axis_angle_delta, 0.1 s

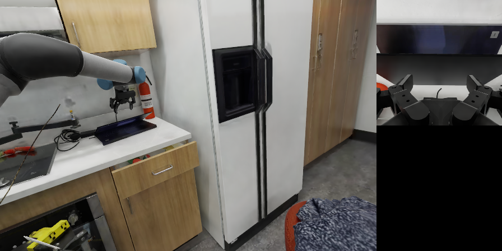R 642 626 161, 4 42 -90, -100 10 0, 85. Camera 190 -455 378, 63 71 -32, 71 -69 -13

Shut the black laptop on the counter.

position: 0.2 0.8 -2.2; rotation: -0.42 0.63 -0.65 0.2
